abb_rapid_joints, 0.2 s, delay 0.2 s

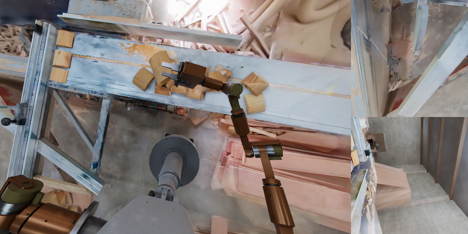R joints 152 -88 -109 -62 -62 -51 19, 651 96 272, 4 98 20, 4 -20 98, 84. L joints 92 16 -127 -49 -64 104 119, 335 1064 291, 1 8 -100, -99 -11 -2, 84. Base. Head 12 46. Camera 468 -29 762, 0 8 -100, 20 -98 -8
T_ROB_R: MoveAbsJ [152.1,-88.2,-108.7,-62.4,-62.3,-50.8,18.7], vmax, fine, tool0;
T_ROB_R: g_MoveTo 84.0;
T_ROB_L: MoveAbsJ [91.6,16.3,-127.3,-48.8,-63.6,103.5,119.0], vmax, fine, tool0;
T_ROB_L: g_MoveTo 84.0;
Set_base [0.0,0.0,0.0];
Set_head [12.1,46.1];

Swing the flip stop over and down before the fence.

T_ROB_R: g_MoveTo 83.0;
T_ROB_L: MoveAbsJ [93.2,17.2,-130.2,-50.2,-61.6,103.7,120.7], vmax, fine, tool0;
Set_head [12.0,46.0];
